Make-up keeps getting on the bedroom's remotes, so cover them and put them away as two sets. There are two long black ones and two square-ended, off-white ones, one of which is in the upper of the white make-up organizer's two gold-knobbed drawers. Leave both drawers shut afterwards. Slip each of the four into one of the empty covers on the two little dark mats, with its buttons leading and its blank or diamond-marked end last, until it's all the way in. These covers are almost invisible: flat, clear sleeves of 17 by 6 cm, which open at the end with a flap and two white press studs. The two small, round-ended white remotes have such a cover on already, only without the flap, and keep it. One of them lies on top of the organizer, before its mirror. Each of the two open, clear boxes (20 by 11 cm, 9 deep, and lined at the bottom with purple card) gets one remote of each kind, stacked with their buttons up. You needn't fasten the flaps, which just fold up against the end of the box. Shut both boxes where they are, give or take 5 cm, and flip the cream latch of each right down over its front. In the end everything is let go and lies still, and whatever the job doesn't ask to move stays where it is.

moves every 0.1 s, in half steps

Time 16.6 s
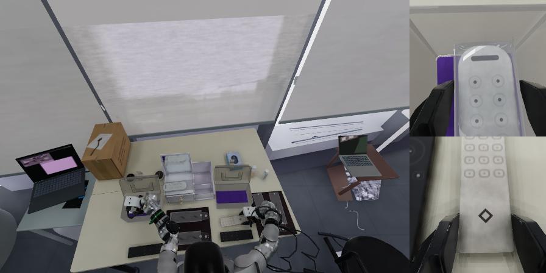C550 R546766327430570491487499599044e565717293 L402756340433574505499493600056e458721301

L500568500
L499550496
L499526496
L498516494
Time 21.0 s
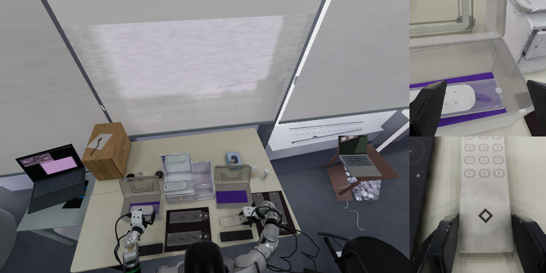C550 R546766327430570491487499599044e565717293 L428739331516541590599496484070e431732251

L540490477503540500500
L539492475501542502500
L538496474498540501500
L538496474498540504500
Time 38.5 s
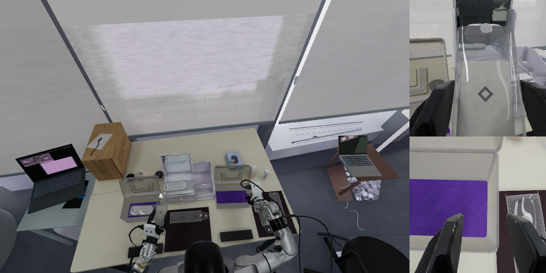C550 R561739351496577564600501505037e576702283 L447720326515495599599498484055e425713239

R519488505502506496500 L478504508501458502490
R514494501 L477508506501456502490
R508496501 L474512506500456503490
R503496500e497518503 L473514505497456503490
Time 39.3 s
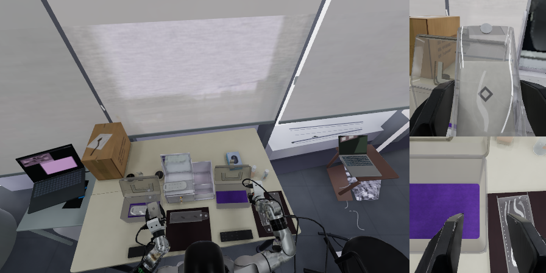C550 R563738352499577564600500502037e576704283 L436720330462494592593496538055e427726251

L469520503489454499490
Re494520505 L466522503486454499490
Re494522505 L466520503486456499490
L464520504485456497490
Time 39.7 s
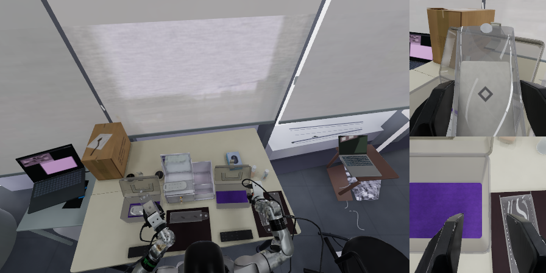C550 R562738352498577564600500502037e575707284 L430722332439500579579496561055e432732261

R506496501 L464518504485456494490
L464518504485456492490e551536552
L464518504485458492490e558534551
L459512500485456492490
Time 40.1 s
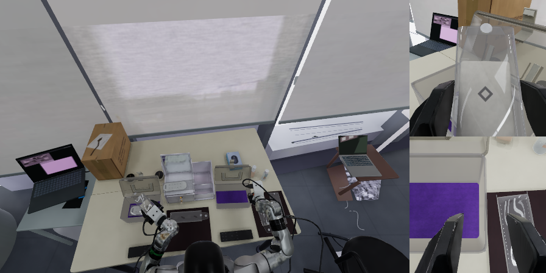C550 R563738351499577564600500502037e575707284 L425725333422512561561495579055e440738271

Re494518505 L456504500485456492490
Re494518505 L460508502486458486490
L460510499486458486490
R504500499 L460508499487460485490
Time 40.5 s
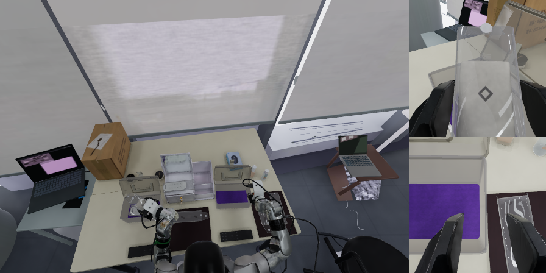C550 R563738352499577564600500502037e574709285 L419727335412525540540495592055e451739281

L464508501487462482490
R497504500 L464508504489462481490
L467512504488462479490
L467512507491464479490
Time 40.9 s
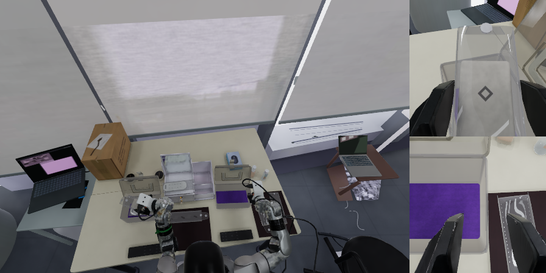C550 R563738352499577564600500502037e574709285 L412729336410541518517495598055e457734291

L471510509493466480490
L480504507495478488490
L485502507498484494490
L488498510499490498490e517476520
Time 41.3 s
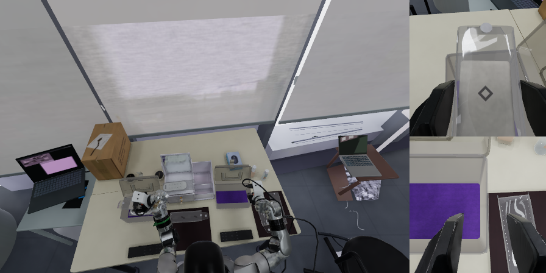C550 R563738352498577564600500502037e574709285 L408733336414552503501497600055e458728297

L490494516500490500490e519472523
L490494513500492503490
L488490510500492503490
L490486513501494504490
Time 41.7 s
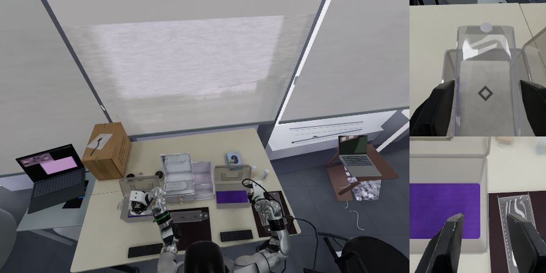C550 R563738352498577564600500502037e574709285 L406735337417556496494498600055e460724300

L491484518503494503490
L496484514501496507490e510476515
L499480511501500507490e515484511
L501476507501502510490
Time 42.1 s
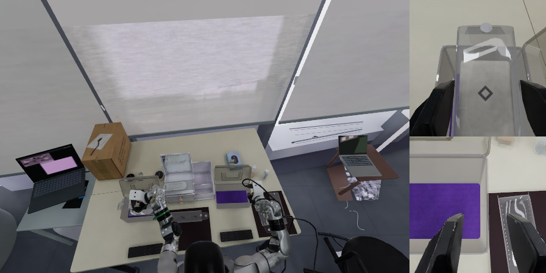C550 R563738352498577564600500502037e574709285 L405737338419558494491498600055e460721302

L498472507501502510490
L501470510502504512490
L502470512502504512490
L502476509501504510490
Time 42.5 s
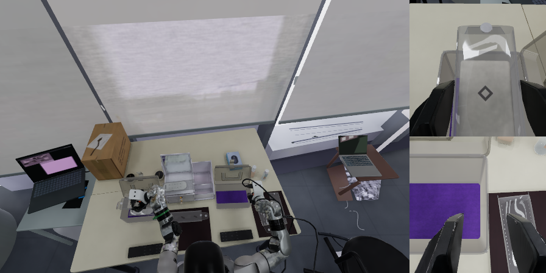C550 R563738352498577564600500502037e574709285 L405735338417556494491497600055e460721302

L502484506499502506490
L503492503
hold
hold
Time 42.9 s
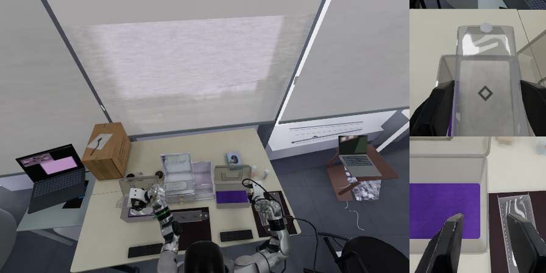C550 R563738352498577564600500502037e574709285 L405733339416554495492497600055e460721302

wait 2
R499512511500500500494 L497512500
R501526523500500500494 L494520499501500502490
R500538528500500500493 L493536498
R505542527 L494544499503502503490
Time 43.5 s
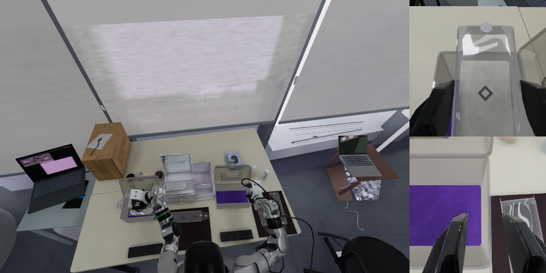C550 R562743355498577564600501502030e572711287 L405737339416554496493497600055e461722301

R502546522502500499494 L501552502
R503546516 L506554501504502499490e518518490
R501528510503500497474 L503558500503500495490e515512493
R503514503502500499475 L499564496504500489490
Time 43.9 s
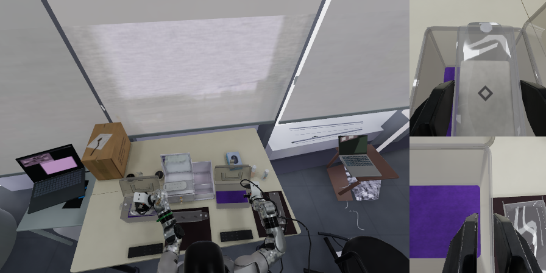C550 R563750357499577564600500502008e571713287 L406746340417555499495495600055e462725300

R500502503502498499488 L488570495503500479490
L485582494503500469490
L489570496501500473490
L495552497501498486490
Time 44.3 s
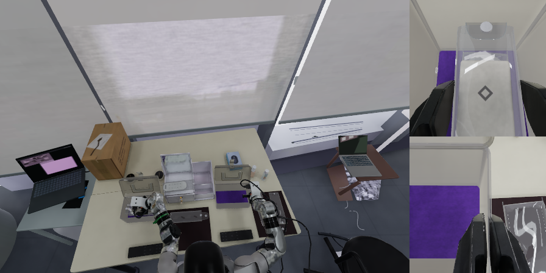C550 R563750357499577564600500502003e571714287 L404758339425566499495495600055e459725299

R498500488500506500499 L500526500503500495490
R499500477500512500499 L499512498
R497498469500516500499 L497504497502498499514
R495498465498516501499 L498506494500498497507
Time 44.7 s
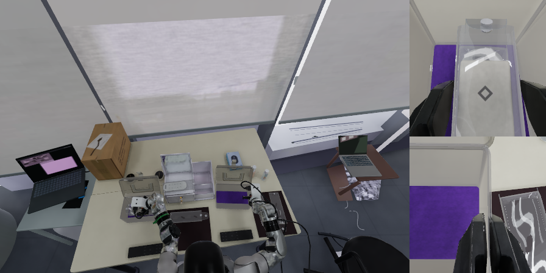C550 R563750354504576565600499495003e571716284 L404759340425567500495494600060e459725299

R492500465498514501499 L498484494
R492500465498514501499 L495460494
R492498465498512501499 L496436495
R492498468498512501499 L497422500
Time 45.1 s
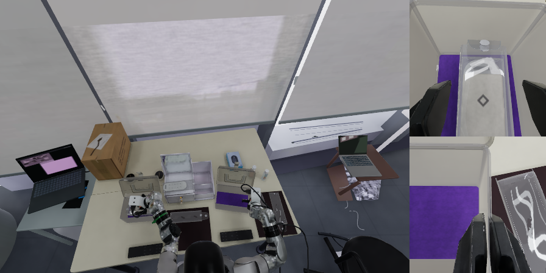C550 R563750348510576564599500485003e571719281 L403752340426567500495493600062e459724300

R490498475498508501499e490526488 L499434498
R493500485e488524495 L500440487498510501500
R496500493 L500440474498518504500
R499500496 L509452477498532507500
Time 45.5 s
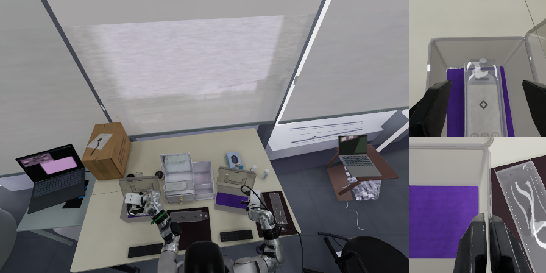C550 R562750346512576564598500482003e570722279 L403741337425566505501494600062e460723301

L518474485496542508500
R497500497500498500523 L526492494496548511500
R497500497500498500523 L530496501499548511500
R499498498500498500516e490512503 L534498506501548510500e508534472
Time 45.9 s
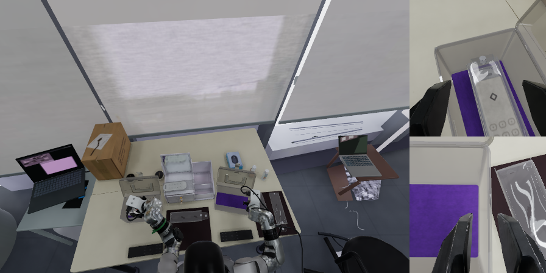C550 R562750346511577563598500482023e570723279 L407739335425562522526497596062e461730296

Re488514505 L535500507501550510500
R501480502510500497500 L535504505501548510500
R505460503520502493500 L535506505501548510500
R499450498530492496500 L538504508503548510504
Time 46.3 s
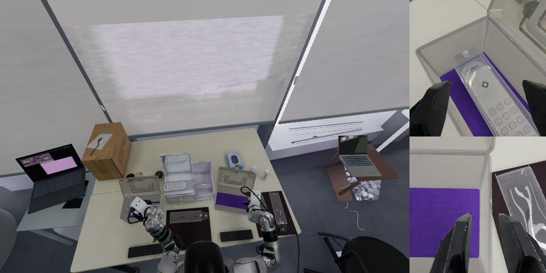C550 R562747345512572568599500483024e570724277 L412740335430557543552499586063e460735290

R499448493535484495500 L536504506505548509500
R498452478527472495507 L538504505504550507500
R493456470520464496507 L538502502505548506500
R491470458503458497508 L541504502505550503500
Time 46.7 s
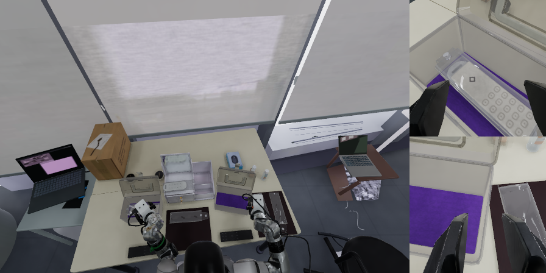C550 R561740341500563578600499501031e573722269 L418740335442552562573501568065e455740282

R489480452493458498505 L544504503505550503500
R490488451486460496506 L543502498505548503500
R490494451483460496500 L544502497506548501500
R493498457482460494506 L542498494507546499500
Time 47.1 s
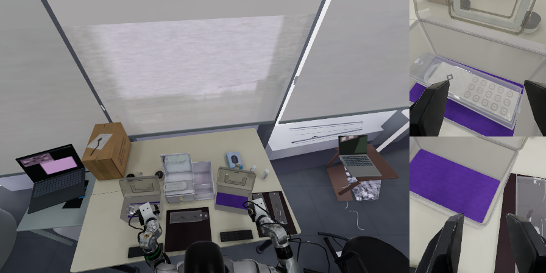C550 R558738332482569570596498527038e578714263 L425740335461549578590503543065e447741273

R495500460484460493505 L539496494507546499500e437486427
R496502467485460494507 L540496492506544498505e435478424
R495500473489460496505 L545492494506546495505
R495500481492460496506 L546492493506544492500
